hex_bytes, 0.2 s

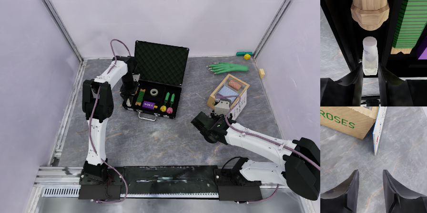R 280 754 340, 55 47 70, 84 -33 -44, 36. L -195 817 504, -3 100 -8, 97 1 -24, 21. Camera 859, -2 87 50, 100 3 0

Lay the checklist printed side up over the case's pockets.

7EB7DB8487868598769B4800800800800800800FFF
